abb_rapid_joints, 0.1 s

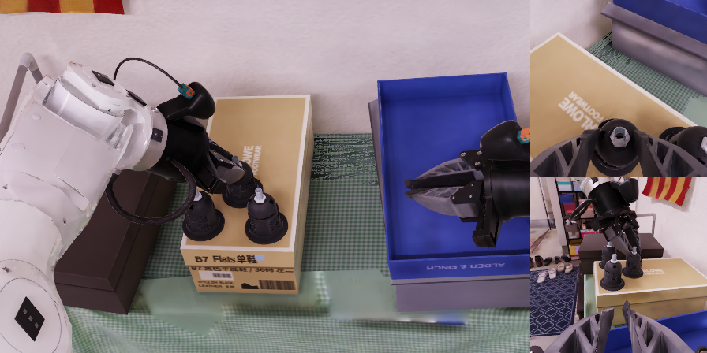R joints 7 -51 -15 -69 82 3 51, 552 -2 213, 17 93 -34, 98 -18 -1, 15. L joints -27 -63 67 -47 -106 18 -55, 634 227 155, 37 -49 -79, -76 -64 4, 34. Camera -2 3 957, 61 18 -78, 11 -98 -14
T_ROB_R: MoveAbsJ [6.5,-50.9,-15.0,-69.0,82.4,3.2,50.6], vmax, fine, tool0;
T_ROB_R: g_MoveTo 15.0;
T_ROB_L: MoveAbsJ [-27.3,-63.5,67.1,-47.0,-106.2,18.4,-54.6], vmax, fine, tool0;
T_ROB_L: g_MoveTo 33.8;

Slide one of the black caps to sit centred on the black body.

T_ROB_R: g_MoveTo 15.1;
T_ROB_L: MoveAbsJ [-27.1,-63.6,67.1,-46.6,-106.3,18.6,-54.7], vmax, fine, tool0;
T_ROB_L: g_MoveTo 22.9;
